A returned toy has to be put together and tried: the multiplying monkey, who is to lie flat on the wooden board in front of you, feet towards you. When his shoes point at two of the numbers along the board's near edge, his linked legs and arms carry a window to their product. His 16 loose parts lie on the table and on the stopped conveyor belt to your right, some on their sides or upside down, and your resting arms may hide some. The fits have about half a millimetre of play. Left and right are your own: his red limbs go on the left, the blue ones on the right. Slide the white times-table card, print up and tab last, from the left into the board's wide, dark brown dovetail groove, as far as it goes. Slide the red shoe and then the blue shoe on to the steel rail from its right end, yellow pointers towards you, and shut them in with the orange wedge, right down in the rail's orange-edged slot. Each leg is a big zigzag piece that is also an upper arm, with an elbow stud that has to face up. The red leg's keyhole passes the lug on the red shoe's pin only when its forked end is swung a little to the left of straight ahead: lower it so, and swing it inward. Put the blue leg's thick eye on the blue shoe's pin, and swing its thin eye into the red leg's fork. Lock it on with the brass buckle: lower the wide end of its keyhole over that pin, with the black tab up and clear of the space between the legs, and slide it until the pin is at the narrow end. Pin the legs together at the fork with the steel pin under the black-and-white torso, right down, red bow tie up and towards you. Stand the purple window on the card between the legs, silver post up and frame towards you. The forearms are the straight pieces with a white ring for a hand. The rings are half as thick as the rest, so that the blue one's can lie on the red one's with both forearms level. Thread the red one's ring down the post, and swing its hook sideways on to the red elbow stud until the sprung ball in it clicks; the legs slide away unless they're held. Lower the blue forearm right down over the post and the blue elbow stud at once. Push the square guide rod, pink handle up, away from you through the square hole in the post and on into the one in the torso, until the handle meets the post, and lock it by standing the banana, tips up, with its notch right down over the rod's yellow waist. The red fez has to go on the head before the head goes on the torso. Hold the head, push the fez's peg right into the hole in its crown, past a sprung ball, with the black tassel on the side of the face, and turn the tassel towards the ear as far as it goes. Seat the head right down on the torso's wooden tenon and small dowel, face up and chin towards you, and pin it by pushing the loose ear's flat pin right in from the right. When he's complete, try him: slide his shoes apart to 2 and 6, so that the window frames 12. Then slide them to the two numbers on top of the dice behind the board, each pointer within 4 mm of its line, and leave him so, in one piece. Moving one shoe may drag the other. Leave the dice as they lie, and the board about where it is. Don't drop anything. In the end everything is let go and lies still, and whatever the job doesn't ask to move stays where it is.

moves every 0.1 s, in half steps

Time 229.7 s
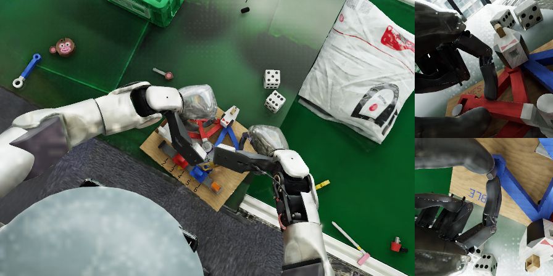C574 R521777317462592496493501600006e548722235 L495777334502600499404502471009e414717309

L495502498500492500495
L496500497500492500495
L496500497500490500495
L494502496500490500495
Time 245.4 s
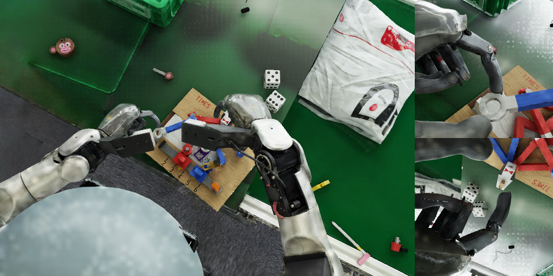C574 R506737321469595497486499599037e549716241 L469757323573568490476512404024e378734268

L537488489502506495490
L537490489502506495490
Re510494502 L534490488502506495490
Re510494502 L527492491503506496490
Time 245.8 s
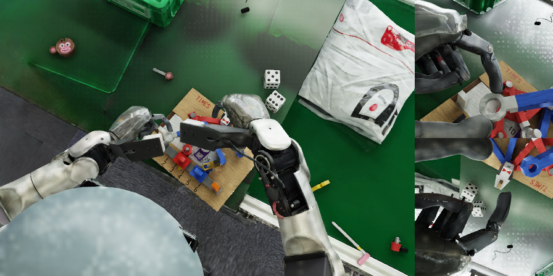C574 R505737321469595497486499599037e550716241 L475755321574566488473513405024e381735268

R507502501 L522494494
L518494496501502497490
L515494495
L512494497501502497490
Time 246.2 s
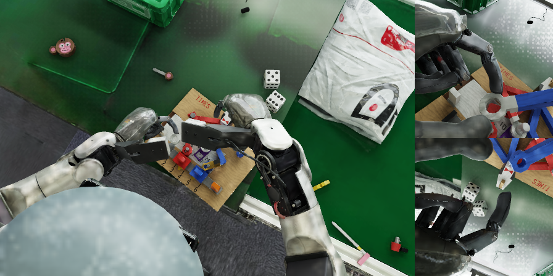C574 R506737322469595497486499599037e550715241 L479755319575565487471515406024e384735269

L513496498
L513496498501502497490
L513494498
L509496500
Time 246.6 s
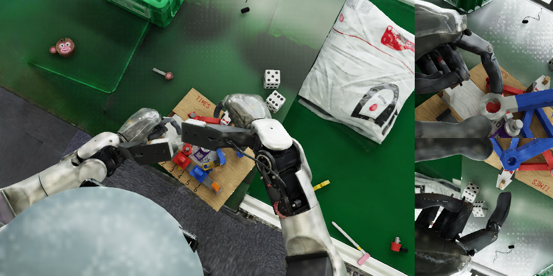C574 R506737322469595497486499599037e551715241 L481754318575564486469515406024e385736269

L504496500
Le497498508
Le495498509
L500498504
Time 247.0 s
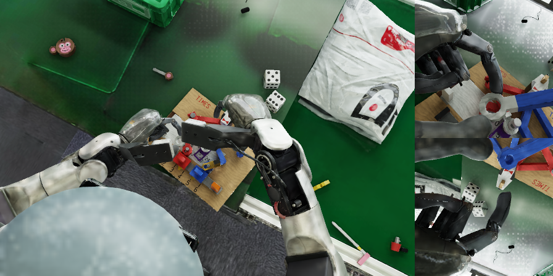C574 R506737322469595497486499599037e551715241 L482754318575564486469515406024e385735270

L500498504
hold
hold
hold
hold
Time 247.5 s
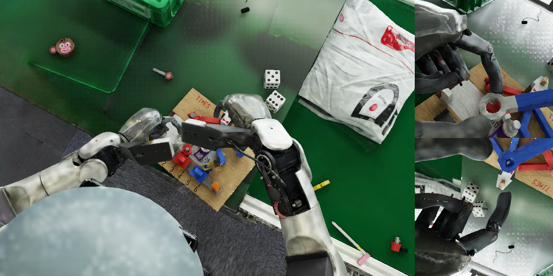C574 R506737322469595497486499599037e551715241 L482754318576564486470515406024e385735270

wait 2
R496512500501500502494
R491522500501500502494
R490526498
R490520498
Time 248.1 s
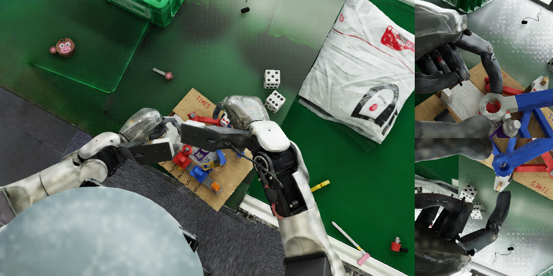C574 R505740322469595497486498599036e550716240 L482754318576564486470515406024e385735270

R490514498
R490514498
R490514498
R492512497
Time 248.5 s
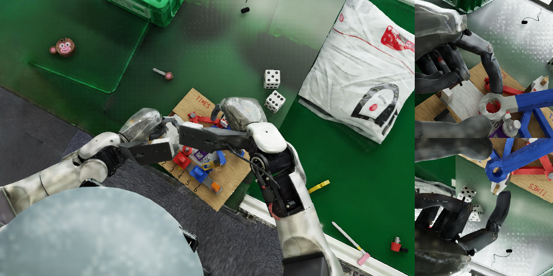C574 R504743322469595497486498599036e549717240 L482754318576564486470515406024e385735270

R493510499
R493512499
R492508497502500499467
R495504498500500500467
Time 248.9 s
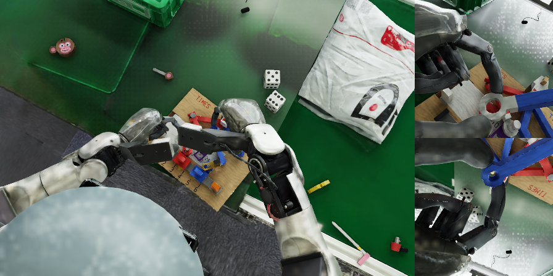C574 R504744322469595498487498599019e549717240 L482754318576564486470515406024e385735270

R495500498501500502486
R495500498501498502486
R495500498501498502486
R495500498
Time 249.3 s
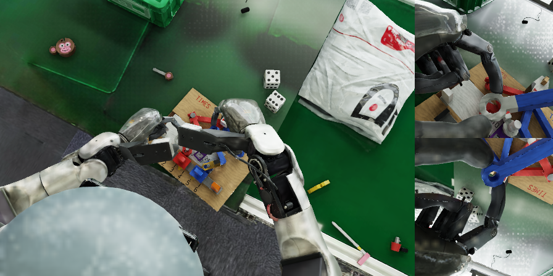C574 R504745322469595498487497599019e549717240 L481754318575564486470515406024e385735270

R495500498
R495500498
R496500497
hold
R497500499
hold
hold
R497498499
R497498499
R497500499
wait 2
L500498500500502500521
L500498500500502500521
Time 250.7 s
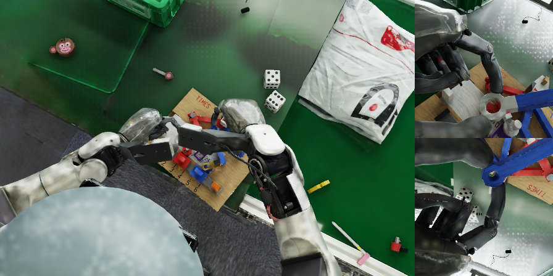C574 R503745322468595498486497599019e549717240 L481754318575564486469515406024e385735270

L500498500500502500513
L500500500500500500505
hold
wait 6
R520520495501510511490 L484488503
